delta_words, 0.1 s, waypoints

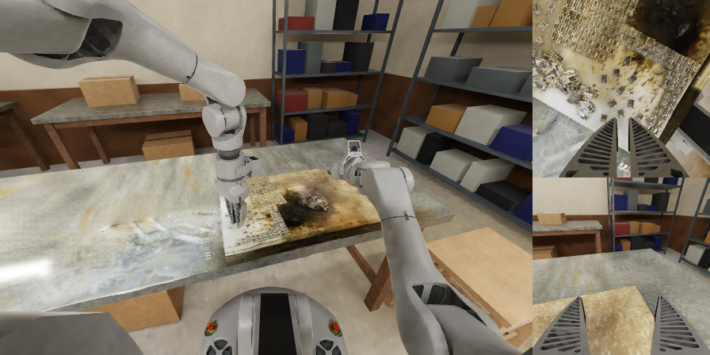R 275 436 753, 2 42 91, 100 -2 -2, 119. L -93 490 493, 0 100 1, 70 0 -71, 19. Base. Camera 547, 0 55 84, 100 0 0

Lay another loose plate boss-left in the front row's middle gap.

R right 0 L down 6 away 8 ccw 4 open 2 B500500500
